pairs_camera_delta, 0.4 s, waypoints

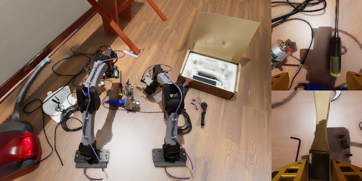R 93 4 1121, -36 40 84, 58 -61 54, 24. L -176 -95 1064, 0 31 95, 100 -5 2, 65. Camera 981, -2 -56 -83

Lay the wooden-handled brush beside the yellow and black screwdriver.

R: position x=-84 y=-65 z=+19 rotation rx=-5.1 ry=+9.6 rz=+30.2 grip=-24 | L: position x=+0 y=+0 z=+0 rotation rx=+0.1 ry=+0.0 rz=+0.0 grip=-1
